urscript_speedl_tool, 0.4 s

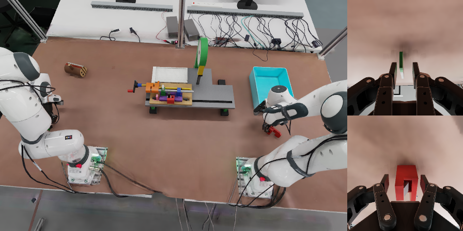R 634 1070 387, 27 92 -28, 74 -1 67, 58. L -821 1082 400, -12 71 -69, 98 -1 -18, 26. Camera 1113, 1 91 41, 100 -1 0

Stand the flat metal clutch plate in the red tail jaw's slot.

speedl(in_tool([0.001, 0.000, -0.001, 0.00, 0.00, 0.00]), a=5) # right
rq_move(86) # right
speedl(in_tool([0.000, -0.001, 0.000, 0.00, 0.00, 0.00]), a=5) # left
rq_move(181) # left
